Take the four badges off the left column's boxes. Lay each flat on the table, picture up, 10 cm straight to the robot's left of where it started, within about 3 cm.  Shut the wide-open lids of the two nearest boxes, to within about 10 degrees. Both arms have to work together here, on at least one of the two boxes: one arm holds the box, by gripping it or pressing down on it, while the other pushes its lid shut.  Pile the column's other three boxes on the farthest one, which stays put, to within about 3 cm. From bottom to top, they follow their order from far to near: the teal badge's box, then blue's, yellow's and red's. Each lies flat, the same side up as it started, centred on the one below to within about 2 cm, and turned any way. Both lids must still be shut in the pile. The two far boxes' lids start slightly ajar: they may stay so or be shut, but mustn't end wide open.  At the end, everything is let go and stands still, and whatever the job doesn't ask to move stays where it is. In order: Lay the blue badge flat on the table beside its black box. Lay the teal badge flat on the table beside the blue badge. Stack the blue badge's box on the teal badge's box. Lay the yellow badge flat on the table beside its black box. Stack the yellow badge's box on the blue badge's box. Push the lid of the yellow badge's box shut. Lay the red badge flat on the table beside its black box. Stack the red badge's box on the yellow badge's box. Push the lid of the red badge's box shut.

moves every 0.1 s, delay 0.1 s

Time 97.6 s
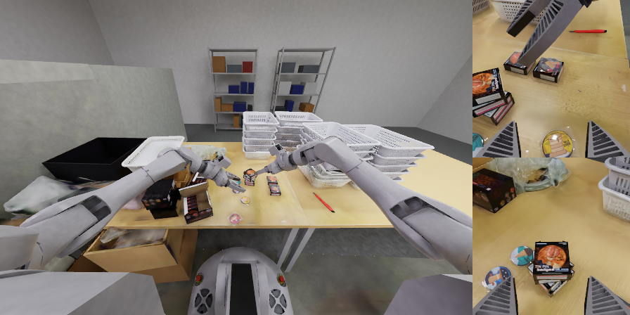C533 R535628405456570556579501561081e599581286 L508633381572565523530500405078e400565293 E500533

hold
hold
hold
hold
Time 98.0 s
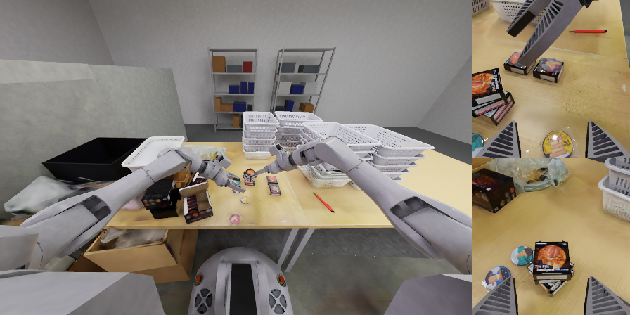C533 R535628405456570556579501561081e599581286 L508633381572565523530500405078e400565293 E500533

done
